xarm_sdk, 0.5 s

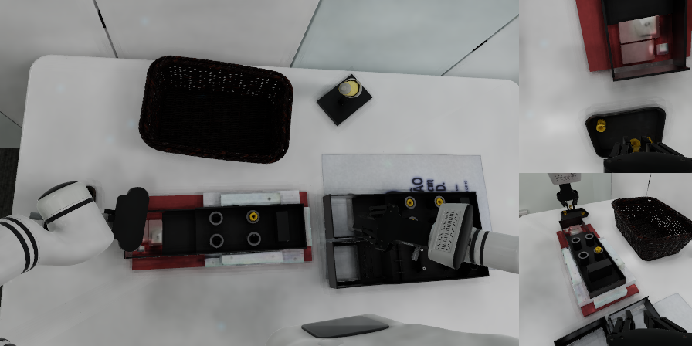R 216 -101 109, 28 65 -71, 92 -39 0, 15. L 234 455 55, 8 29 -95, -99 14 -4, 15. Camera 148 208 858, 22 -14 -97, -4 -99 14
right.set_servo_cartesian([215.8, -101.1, 109.1, 179.9, -44.7, 66.9])
right.set_gripper_position(210)
left.set_servo_cartesian([234.1, 454.6, 55.3, -177.6, 17.7, -97.6])
left.set_gripper_position(201)

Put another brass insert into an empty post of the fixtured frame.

right.set_servo_cartesian([215.9, -101.1, 109.1, 179.8, -44.7, 66.9])
right.set_gripper_position(224)
left.set_servo_cartesian([225.5, 404.8, 101.0, -173.0, -1.1, -89.5])
left.set_gripper_position(0)
